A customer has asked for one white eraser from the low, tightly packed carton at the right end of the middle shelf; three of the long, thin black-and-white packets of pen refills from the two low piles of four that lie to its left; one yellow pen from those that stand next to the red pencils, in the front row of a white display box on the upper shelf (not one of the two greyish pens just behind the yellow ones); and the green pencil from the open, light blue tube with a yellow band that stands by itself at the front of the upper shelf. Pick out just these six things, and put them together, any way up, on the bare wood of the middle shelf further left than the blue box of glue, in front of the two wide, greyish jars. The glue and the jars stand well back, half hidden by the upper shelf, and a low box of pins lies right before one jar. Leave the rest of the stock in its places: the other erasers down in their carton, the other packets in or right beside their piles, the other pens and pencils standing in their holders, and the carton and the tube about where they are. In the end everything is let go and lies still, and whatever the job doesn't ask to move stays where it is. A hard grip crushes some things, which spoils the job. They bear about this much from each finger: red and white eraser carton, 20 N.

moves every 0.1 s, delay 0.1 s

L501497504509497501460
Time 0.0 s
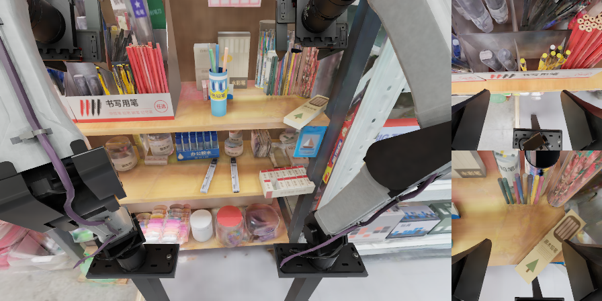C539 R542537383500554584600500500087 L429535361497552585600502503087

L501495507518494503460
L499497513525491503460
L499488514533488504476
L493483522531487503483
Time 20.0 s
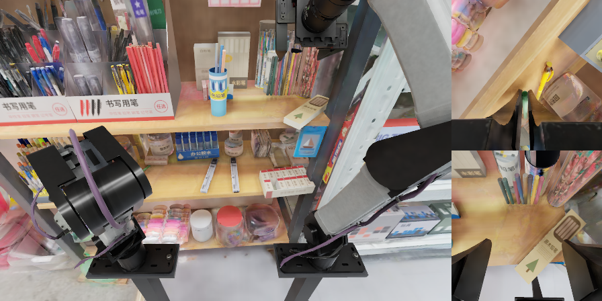C539 R542537383500554584600500500087 L404639365462578551433439543007

L503502499
L503502499
L503501500
L503502499
L503502499
L503502499
L503502500
L503501500
L502501500
L502501500
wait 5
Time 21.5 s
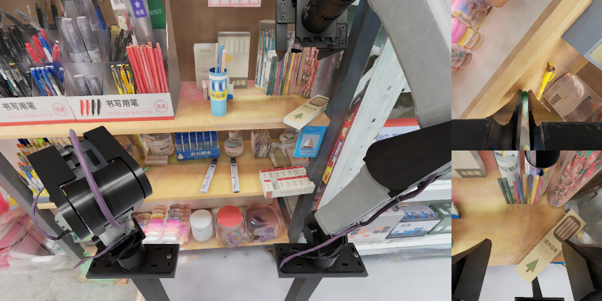C539 R542537383500554584600500500087 L405639365463578551433440543007

hold
hold
hold
hold
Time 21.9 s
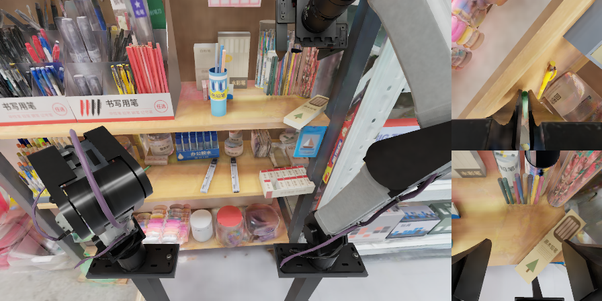C539 R542537383500554584600500500087 L405639365464577552433440543007

hold
hold
L500500500500500500514
L500500500500500500512
L500500500500500500509
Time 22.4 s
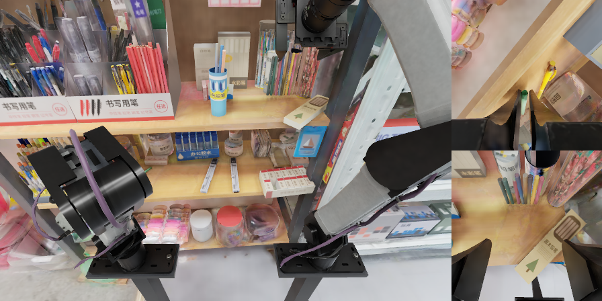C539 R542537383500554584600500500087 L405639365463577552433439542014

L501501499
L501501499
L501501499
L506496492499501500500
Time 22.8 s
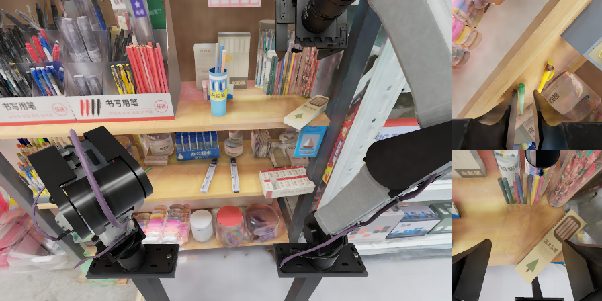C539 R542537383500554584600500500087 L405639365463577552433439542019

L512490486499502501500
L522477489500509505525
L532471493498517508525
L543477500493528513515
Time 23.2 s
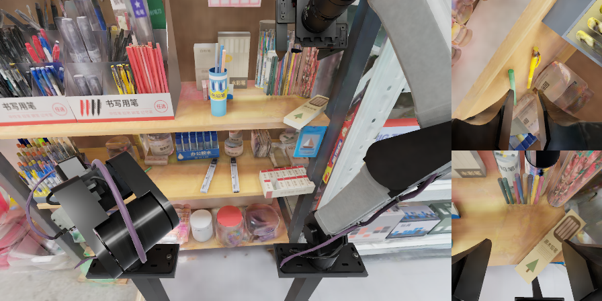C539 R542537383500554584600500500087 L406631364459571557438432539036

L548479507489536519500
L548486513491541526500
L544493514493541531500
L539496514496539535500
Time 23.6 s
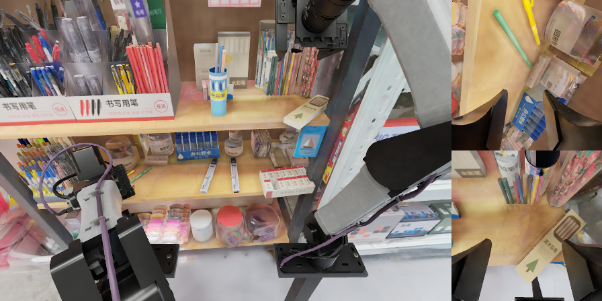C539 R542537383500554584600500500087 L422625368471566570469425558043

L537498514499538538500
L535502514501537540500
L533503515503536540500
L533500516507535541500
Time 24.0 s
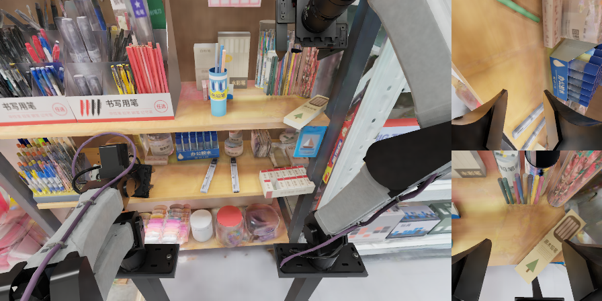C539 R542537383500554584600500500087 L439626372487561578521424562043

L533497518510534542500
L535492518514533543500
L536487520516532543500
L540478524521530542500
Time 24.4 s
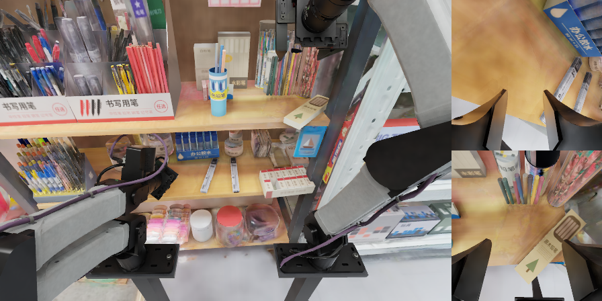C539 R542537383500554584600500500087 L455630374502556583569439539043

L544469528524528541500
L549464528528526540500
L554459529531524539500
L551458528532518535500
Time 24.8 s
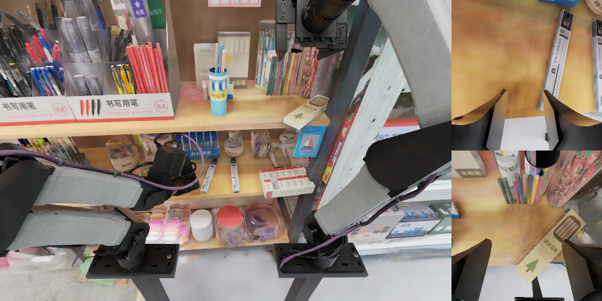C539 R542537383500554584600500500087 L472633374515550585596471500043

L546458526532512531500
L529469521524503520500
L515482516515497510500
L503484513510494503500
